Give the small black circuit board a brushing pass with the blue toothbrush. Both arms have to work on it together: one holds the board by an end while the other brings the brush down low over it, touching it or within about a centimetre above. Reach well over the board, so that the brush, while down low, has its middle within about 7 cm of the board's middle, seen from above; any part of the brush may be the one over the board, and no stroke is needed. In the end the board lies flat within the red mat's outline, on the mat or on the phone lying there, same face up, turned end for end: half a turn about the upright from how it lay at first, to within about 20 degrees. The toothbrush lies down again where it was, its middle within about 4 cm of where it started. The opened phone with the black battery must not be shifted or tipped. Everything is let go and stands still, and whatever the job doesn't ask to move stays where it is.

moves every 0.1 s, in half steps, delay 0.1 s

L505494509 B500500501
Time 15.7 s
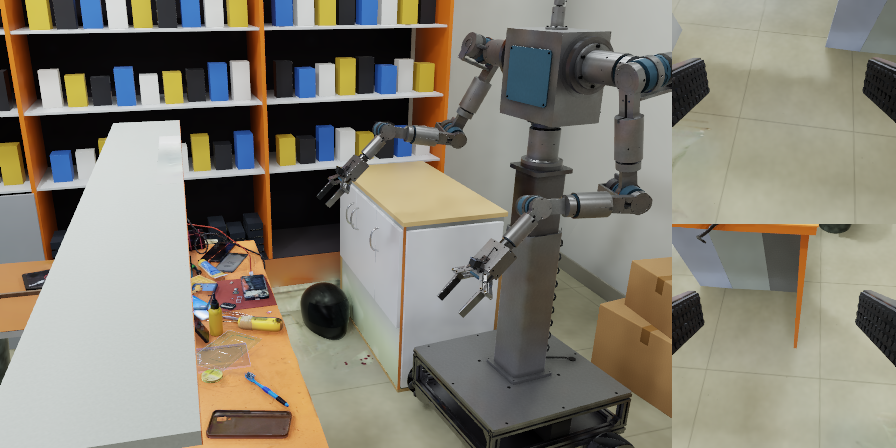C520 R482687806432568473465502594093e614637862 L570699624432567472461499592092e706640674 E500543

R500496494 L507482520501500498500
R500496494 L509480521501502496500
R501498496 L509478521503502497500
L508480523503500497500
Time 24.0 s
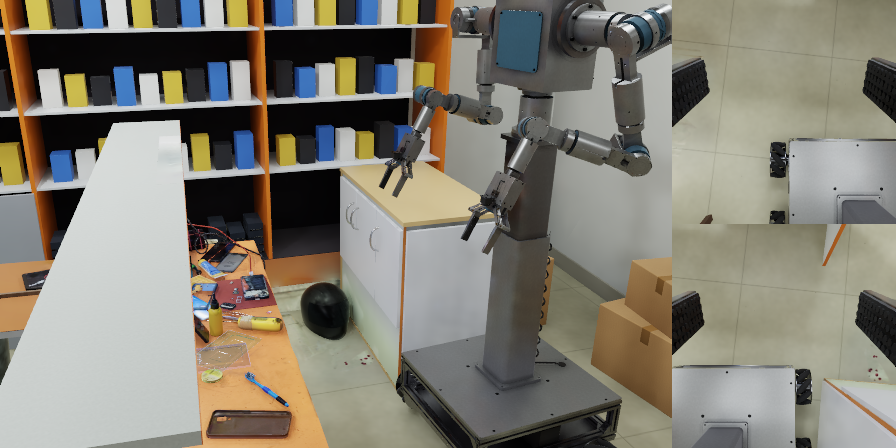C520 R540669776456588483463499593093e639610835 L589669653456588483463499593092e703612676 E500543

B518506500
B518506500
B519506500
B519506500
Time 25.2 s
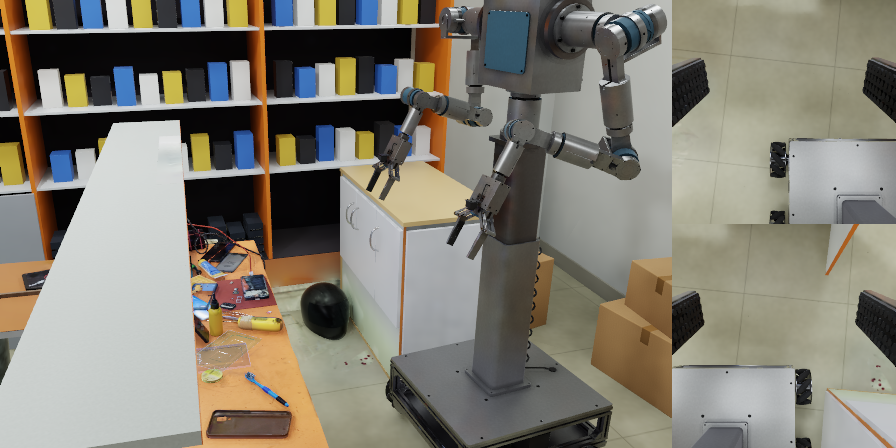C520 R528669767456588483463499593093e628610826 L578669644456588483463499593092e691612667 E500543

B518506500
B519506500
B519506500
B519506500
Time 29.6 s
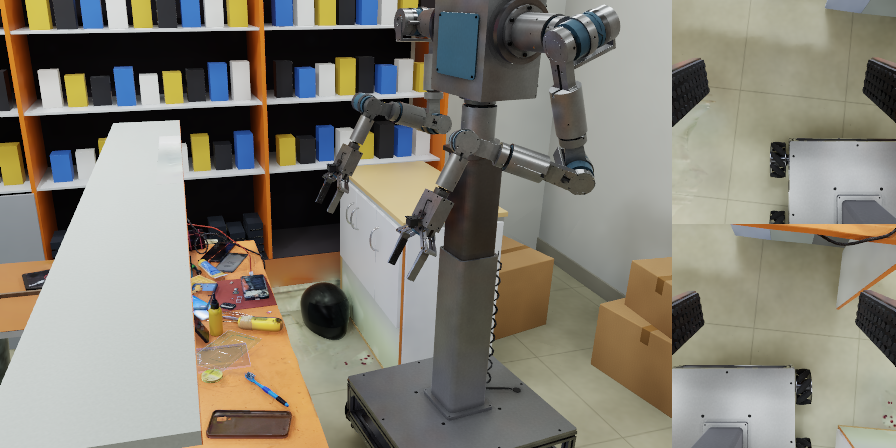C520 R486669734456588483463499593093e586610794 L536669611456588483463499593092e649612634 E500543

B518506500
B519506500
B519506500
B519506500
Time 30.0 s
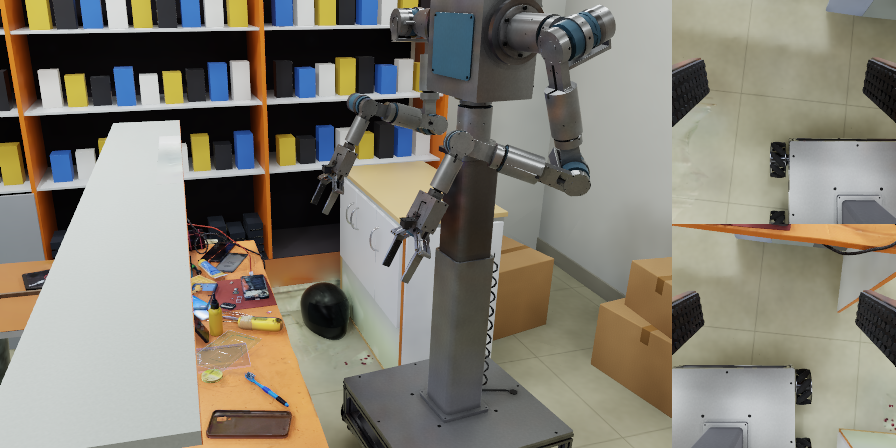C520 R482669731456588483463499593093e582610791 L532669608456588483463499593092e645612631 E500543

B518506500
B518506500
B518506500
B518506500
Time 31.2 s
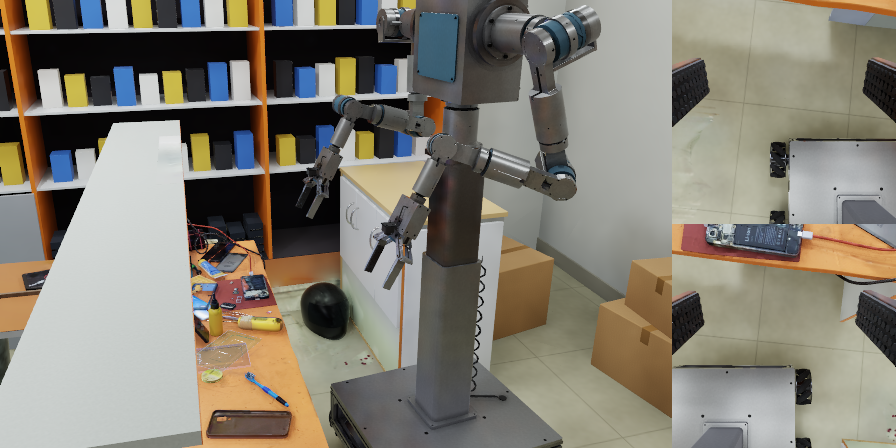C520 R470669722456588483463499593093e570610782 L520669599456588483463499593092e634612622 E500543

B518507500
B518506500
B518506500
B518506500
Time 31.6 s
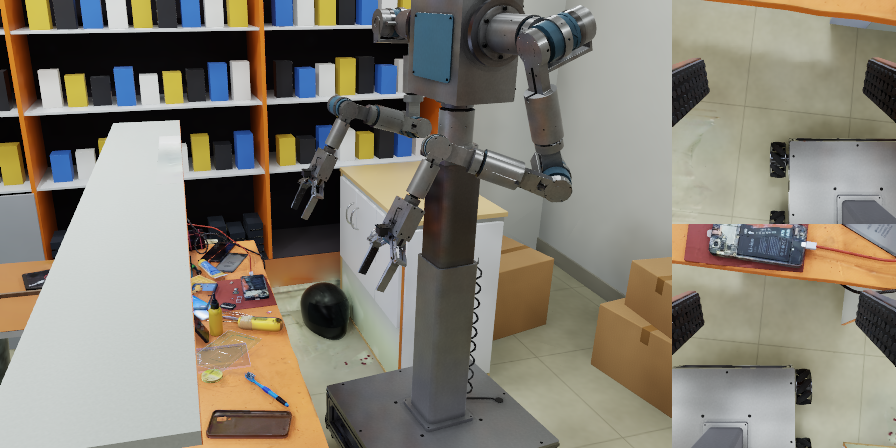C520 R467669719456588483463499593093e566610779 L516669596456588483463499593092e630612619 E500543

B518506500
B519506500
B519506500
B519506500
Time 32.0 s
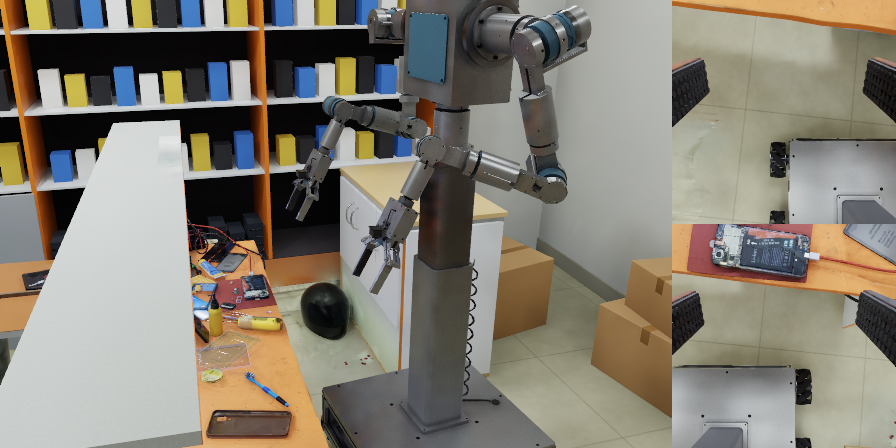C520 R463669716456588483463499593093e563610776 L513669594456588483463499593092e627612616 E500543

B518506500
B518506500
B518506500
B518506500
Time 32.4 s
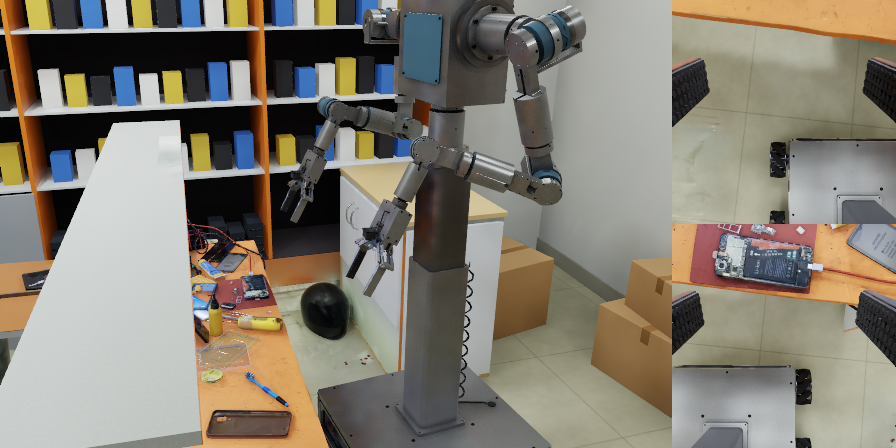C520 R459669713456588483463499593093e559610773 L509669590456588483463499593092e622612613 E500543

B518506500
B518506500
B518506500
B518506500
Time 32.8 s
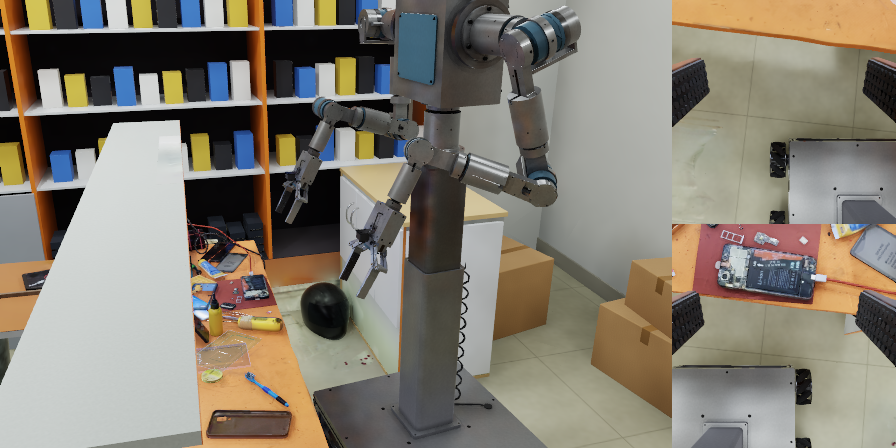C520 R455669710456588483463499593093e555610770 L505669587456588483463499593092e618612610 E500543

B519506500
B519506500
B519506500
B518506500
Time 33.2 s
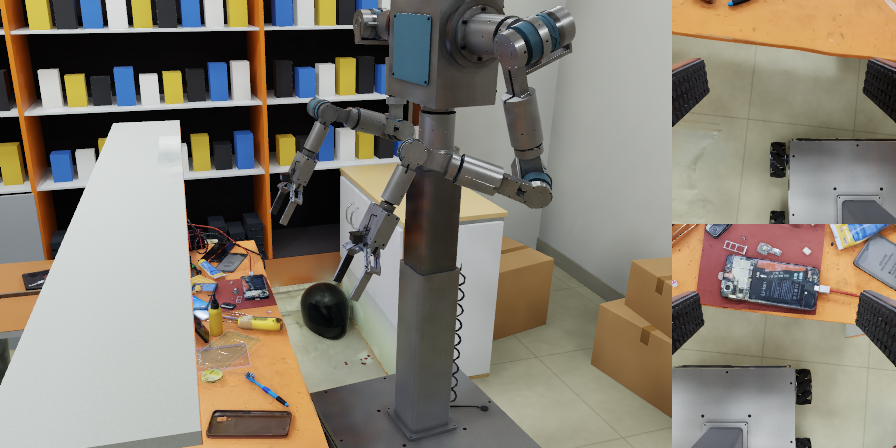C520 R451669707456588483463499593093e551610767 L501669584456588483463499593092e614612607 E500543

B518506500
B518506500
B518506500
B518506500
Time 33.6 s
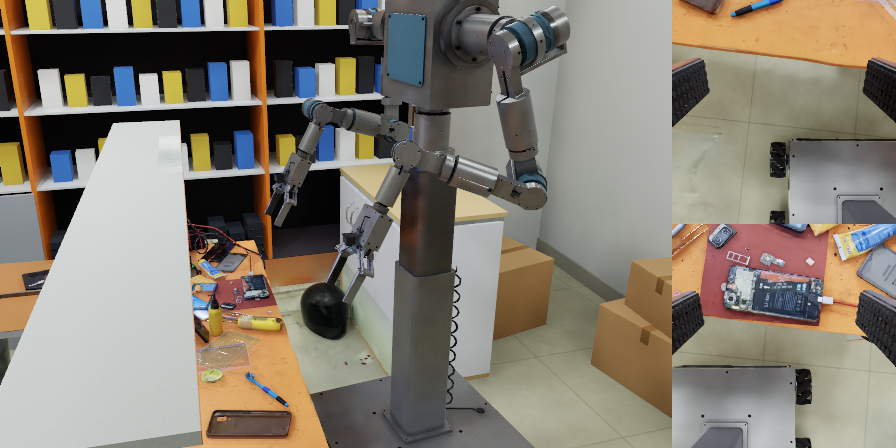C520 R448669705456588483463499593093e548610764 L498669582456588483463499593092e611612605 E500543

B518506500
B518507500
B518507500
B519506500
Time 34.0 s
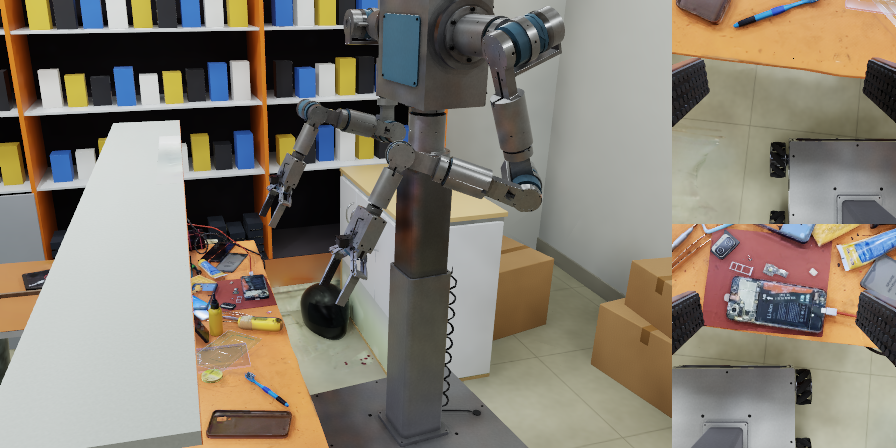C520 R444669701456588483463499593093e543610761 L493669578456588483463499593092e607612601 E500543

B519506500
B519506500
B518506500
B518506500
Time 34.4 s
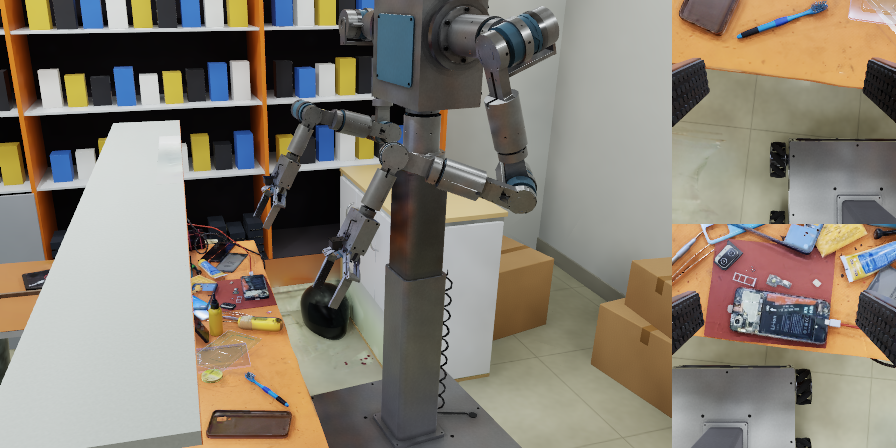C520 R440669698456588483463499593093e539610758 L489669575456588483463499593092e603612598 E500543

B518506500
B518506500
B518506500
B518506500
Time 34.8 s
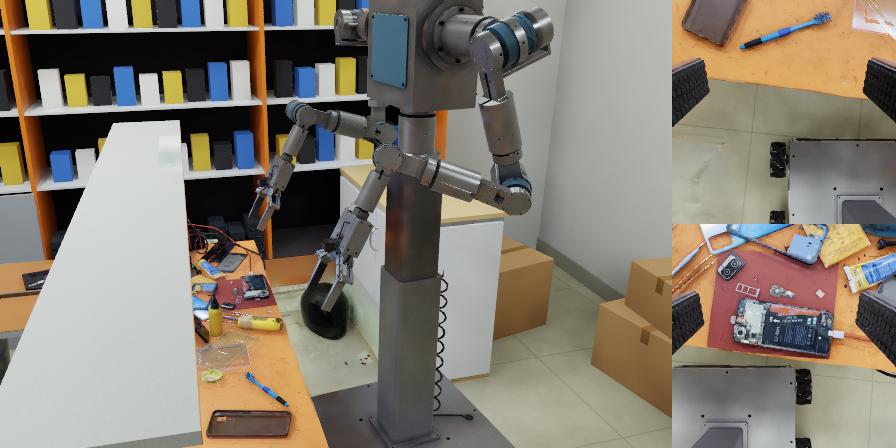C520 R436669695456588483463499593093e536610755 L486669572456588483463499593092e599612595 E500543

B513505500
B509504500
B505502500
hold
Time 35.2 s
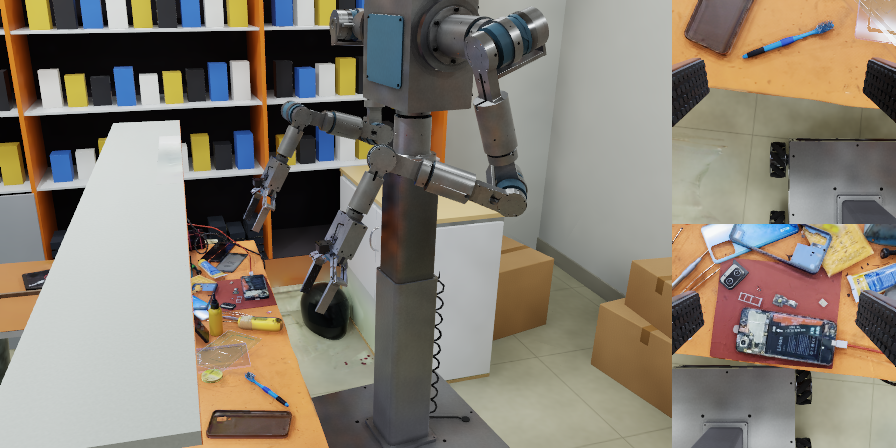C520 R433669693456588483463499593093e533610752 L483669570456588483463499593092e596612593 E500543

hold
hold
hold
R496508499501504496461 L493508495501508498460
R493518497502506494461 L488518493501518496460
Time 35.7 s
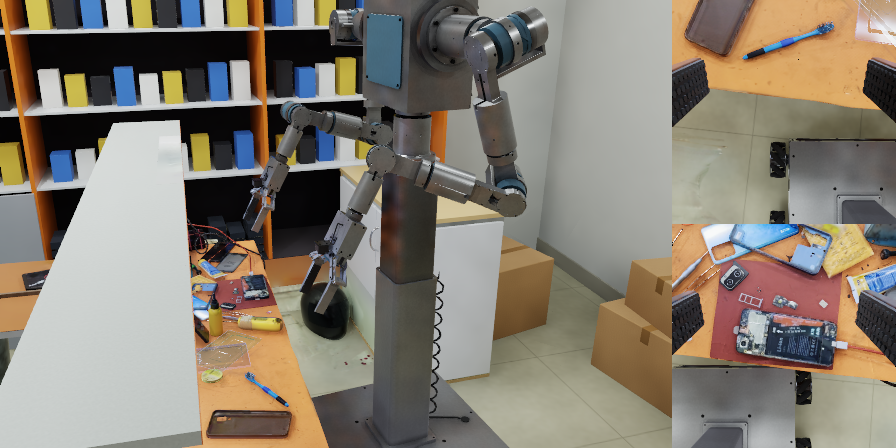C520 R433670693457589484463499593087e532610752 L482669570456588484464499593087e596612592 E500543

R491522496503508493472 L486520492501520496460
R490522498503508493492e464504494 L485520490501520496464
R491520496503506493500e459506501 L485520490501520496480
R488520497503506493500 L487520490500518496493
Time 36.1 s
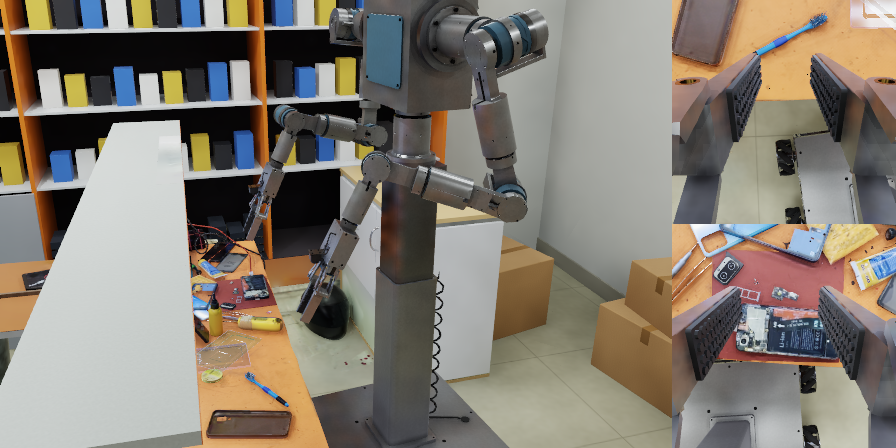C520 R432674692461591488469500595051e527610748 L479674568457590491478499598029e593612582 E500543

R490522498501508492500 L487520490500518496500
R492522499501508492500 L487520490501520496500
R491520496503508493500e465502497 L486520492501520496500
R491520496503506493500e461502500 L485518490500520496500
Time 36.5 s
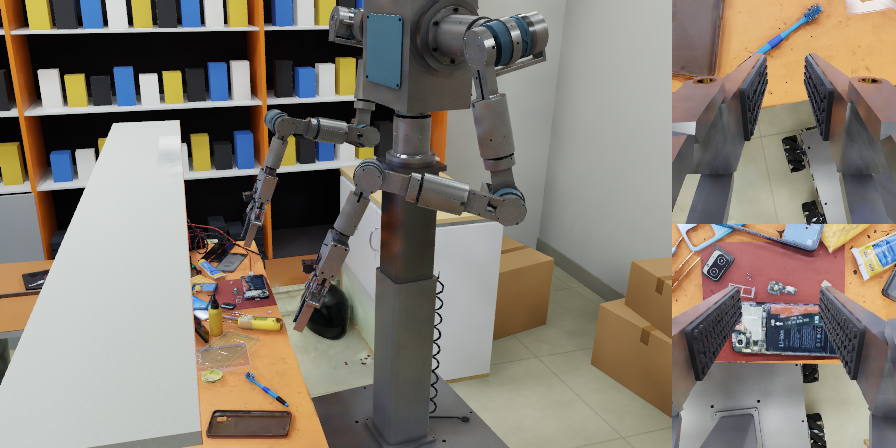C520 R430680692467594491475500597052e521610746 L477679566459591498493499600025e590611573 E500543

R487520499502506494500 L485520490500520496500
R490522498501508492500 L487520490501520498500
R493522497501506492500 L487518490501518498500
R491522496501508492500 L487520490500518496500
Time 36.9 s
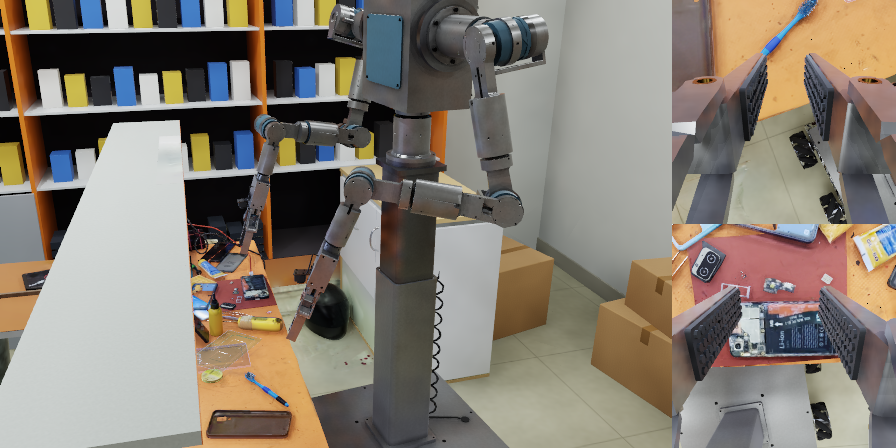C520 R428685692472596495480499598052e514610744 L474683564462592504509499600025e585609564 E500543

R490522498501508492500e462498498 L485520490500520496500
R491520496501506492500e461498502 L485518490499520497500
R490522498503506493500 L485520490499520497500
R490522498501508492500 L487520490500518496500
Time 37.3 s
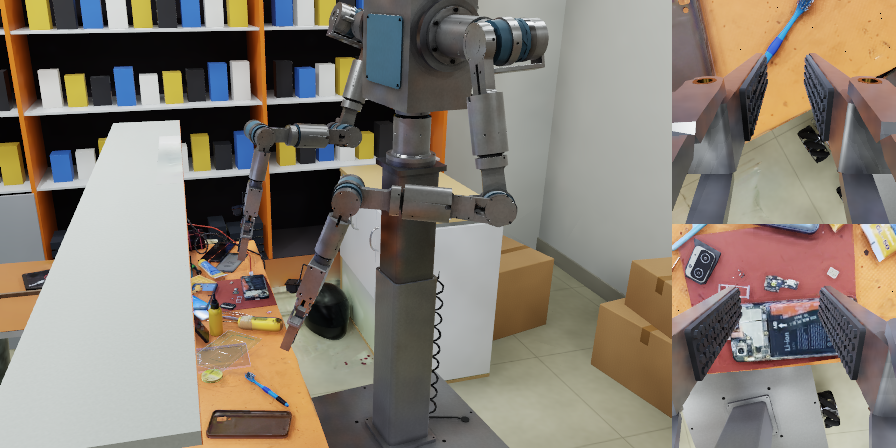C520 R427690691478597497485500599052e507609742 L471688562465593509524499597025e580606557 E500543

R490520498500508494500 L484518491500518496500
R490522498500508494500 L487520490499520497500
R493522497501506492500e463492496 L487520490499520497500
R491520496501506492500e460490497 L487520490500518496500
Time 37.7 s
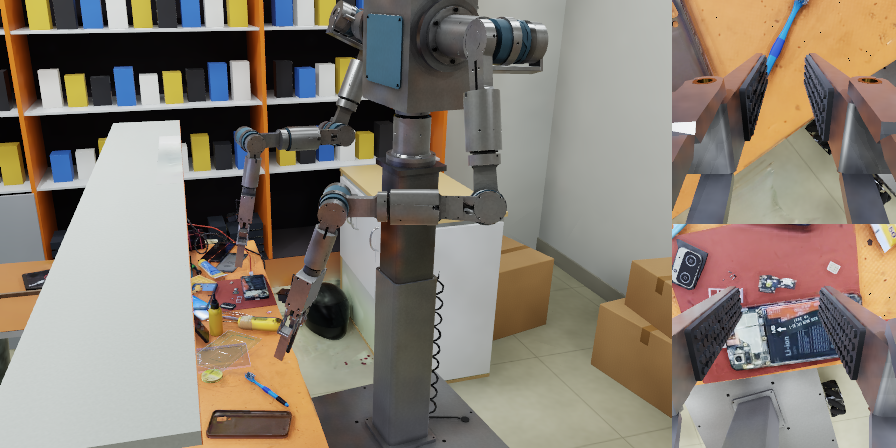C520 R425695691483598499491499600052e502608739 L468692560469594513537499593025e574603552 E500543

R488520497501506492500 L485518490500518496500
R491522496501508492500 L485518490497520497500
R491522496501508492500 L487520490497520497500
R491520496499506493500 L486518492499518497500
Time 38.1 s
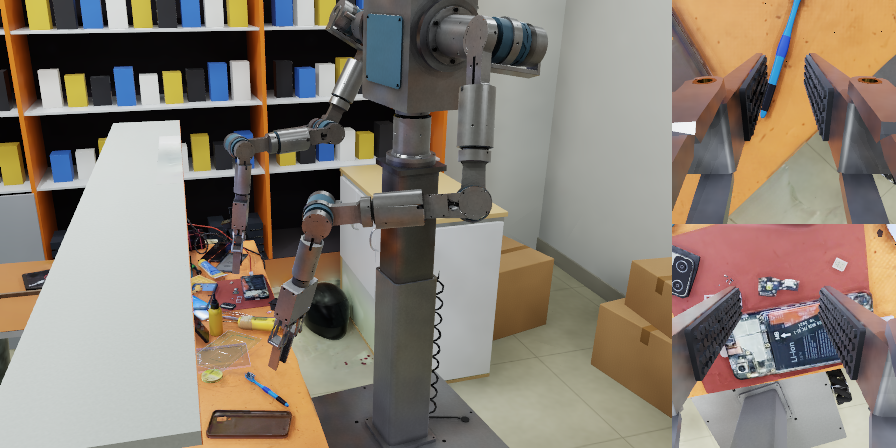C520 R423700691490599501497499600052e494605737 L466698558475595517552499585025e565600548 E500543

R494510498 L489508496500510500500
R496510500500504496500 L491508496498508499500
R494514498500506494500 L493516495499514497500
R494512498500506496500 L491512496499512497500
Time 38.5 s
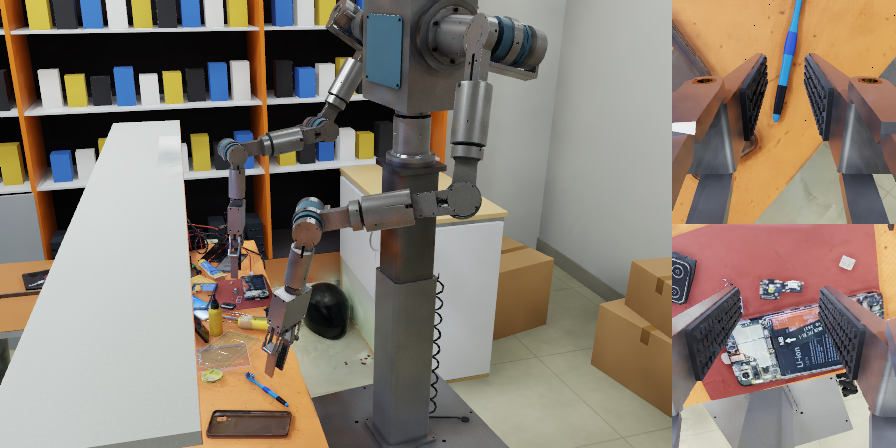C520 R422704690494600501500499600052e490603735 L464701556478596518561499579025e559597547 E500543

R496512499500504496500 L493510497498510499500
R498512499500504496500e475492503 L494512498498512499500
R496510499500504496500e477492504 L496512499499510497500
R496510500 L496510500501508498500
